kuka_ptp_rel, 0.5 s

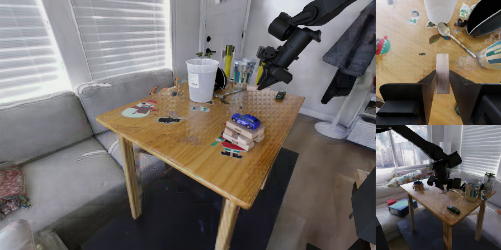R joints -24 113 80 -35 -20 -44, 429 -128 63, 45 18 -88, 40 -92 2, 22. Camera 306 515 264, 48 -71 -52, -83 -56 0

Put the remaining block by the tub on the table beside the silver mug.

PTP_REL {A1 -13.48, A2 7.55, A3 8.15, A4 0.28, A5 1.22, A6 3.17}
GRIP(16.6)
